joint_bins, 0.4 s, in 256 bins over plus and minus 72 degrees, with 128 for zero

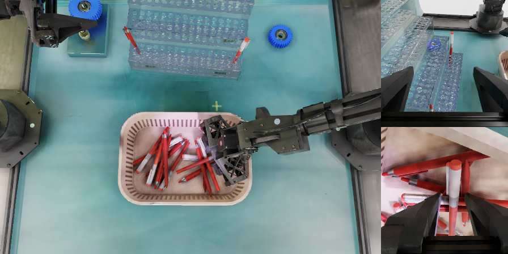R joints 9 13 25 4 38 163, -73 -62 42, -7 23 -97, -92 -39 -2, 26. L joints 65 -26 55 -99 60 119, 187 186 267, 9 -99 -14, -100 -9 1, 64. Camera -161 6 793, 21 -2 -98, 0 -100 2

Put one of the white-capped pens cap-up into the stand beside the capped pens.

128 128 129 128 127 129 0 128 128 128 128 128 128 255
